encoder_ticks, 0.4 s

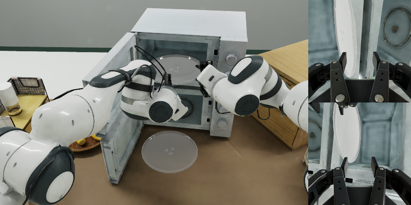R joints 5 4 14 -100 -132 182 44, 666 -64 391, 90 36 -25, 26 4 97, 50. L joints -62 7 32 -108 85 156 -10, 677 55 313, 93 0 -38, -38 -1 -93, 51. Camera -266 -16 967, 78 11 -61, 11 -99 -4
2106,2094,2204,910,552,4117,2552,50,1337,2130,2409,815,3013,3827,1934,51

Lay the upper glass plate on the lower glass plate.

2106,2094,2204,910,552,4117,2552,51,1324,2100,2412,779,3139,3788,1827,46
